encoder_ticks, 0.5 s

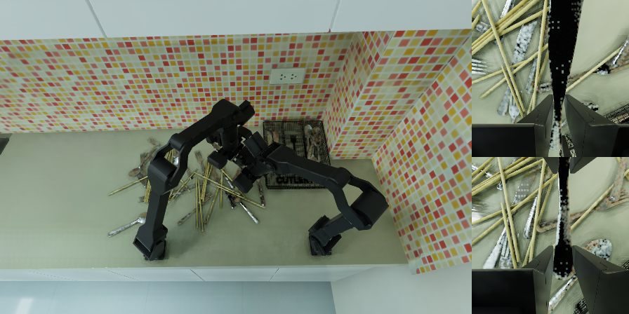R joints 41 83 51 -29 -4 -8, 251 -47 88, 31 37 -88, 76 -65 0, 15. L joints -40 122 110 -80 2 -91, 303 11 109, -5 -1 -100, 78 -63 -4, 9. Camera -192 -15 896, 54 1 -84, -2 -100 -3
2513,2997,2631,1713,1997,1959,15,1587,3440,3304,1136,2074,1008,9

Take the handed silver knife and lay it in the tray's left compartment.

2511,2996,2630,1714,1995,1959,0,1589,3437,3300,1139,2077,1009,26
